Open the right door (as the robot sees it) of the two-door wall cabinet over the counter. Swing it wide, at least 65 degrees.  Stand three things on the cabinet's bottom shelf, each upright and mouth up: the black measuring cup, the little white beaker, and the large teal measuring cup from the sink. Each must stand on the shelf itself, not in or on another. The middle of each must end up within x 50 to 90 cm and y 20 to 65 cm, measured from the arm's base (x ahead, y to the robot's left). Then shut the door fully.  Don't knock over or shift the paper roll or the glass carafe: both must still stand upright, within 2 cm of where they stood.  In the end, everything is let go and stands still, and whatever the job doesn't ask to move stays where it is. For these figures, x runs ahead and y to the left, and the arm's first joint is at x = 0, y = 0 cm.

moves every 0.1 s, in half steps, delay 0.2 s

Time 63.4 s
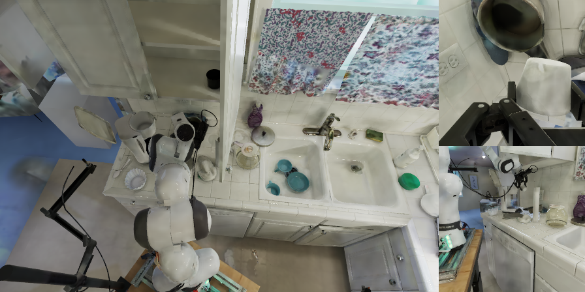C559 R453760434484576563460553425054e469676286

R522364452532538525490
R522364454532538525490
R524366460530540525490
R523368464530540523490
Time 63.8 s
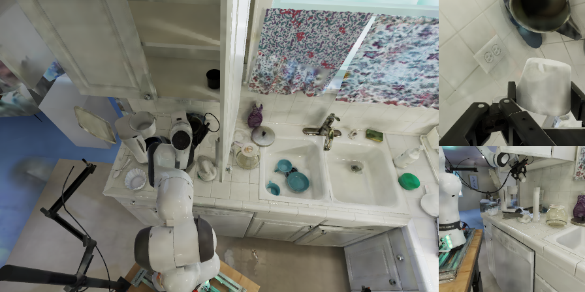C559 R456739430489564576439556444054e471674272

R525374472530540523490
R526378480530540523490
R529386493530540523490
R532390503528540523490
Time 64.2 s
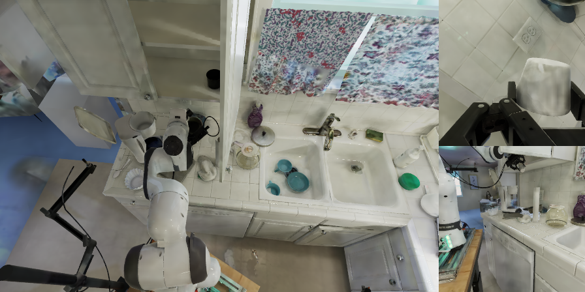C559 R458718427498552586422553466054e466674262

R534398523528540523490
R535402539530538523490
R535420557528536523490
R536434569528534523490
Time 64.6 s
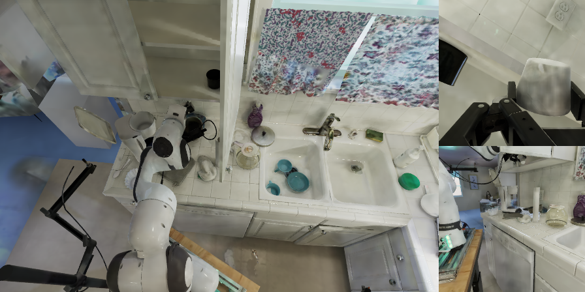C559 R463701429512539591410543493054e453676261

R537452580526532522490
R537464584526530520490
R536482586524528520490
R535492581524526518490
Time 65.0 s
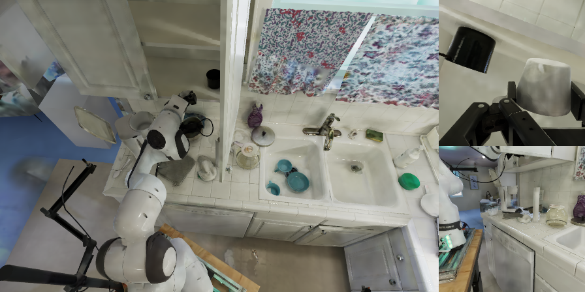C559 R467695439521532592406532511054e444678269

R527496561519520514490
R524502550517518510490
R518504542515516507490
R517506540515514507490
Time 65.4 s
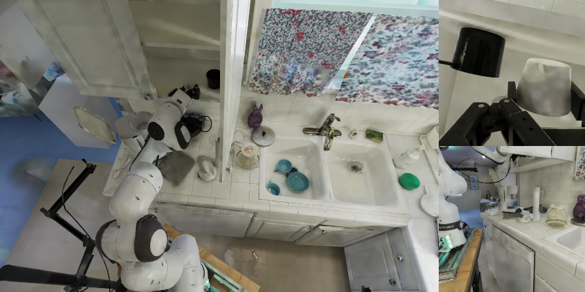C559 R471696449528527592405522523054e437682281

R517504534514512505490
R516506526512510503490
R512506519512506501490
R511506515510504499490
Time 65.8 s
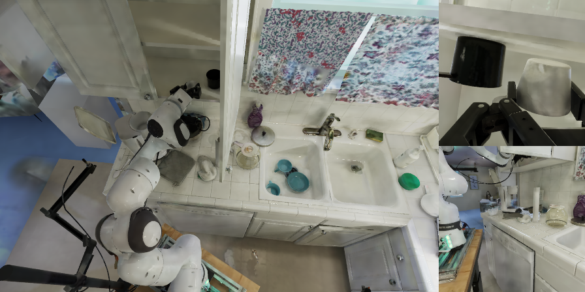C559 R472698453533526591406517529054e433686286

R509508513510504499490
R509510511508502499490
R509512509508502499490
R509508507508502499490
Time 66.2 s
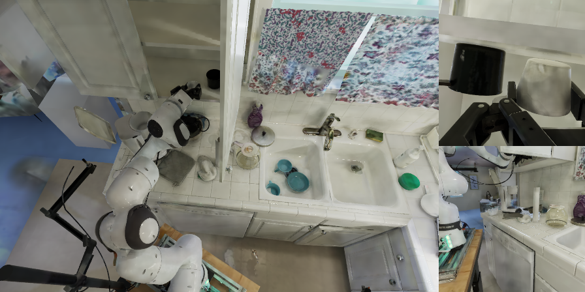C559 R472700454533525591406516530054e432687288

R512504505508502499490
R512502503508502497490
R510502503506502497490
R510502503506500499490
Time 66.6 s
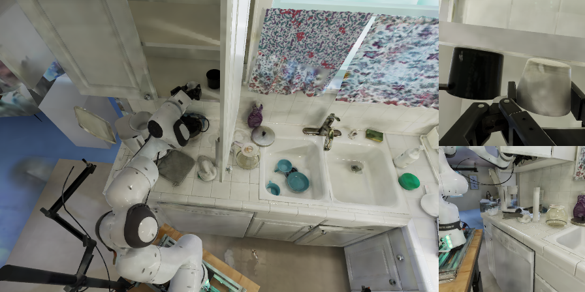C559 R472701454534525591406516531054e431688289

R510502503506500499490
R510502503506500499490
R508502501
R504502500
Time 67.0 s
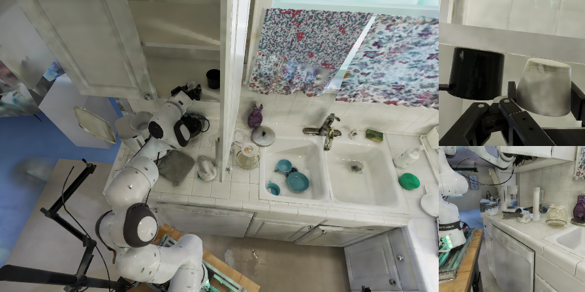C559 R473701455534522591406515531054e430688289

hold
hold
hold
hold
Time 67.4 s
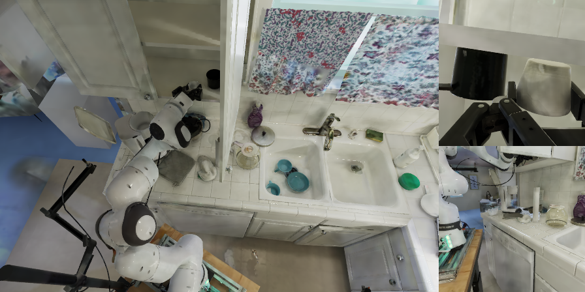C559 R473701455534521592406515532054e429689290

R500502500498500500520
R500502500498500500520
R498502500498500500520
R498500500500500500514
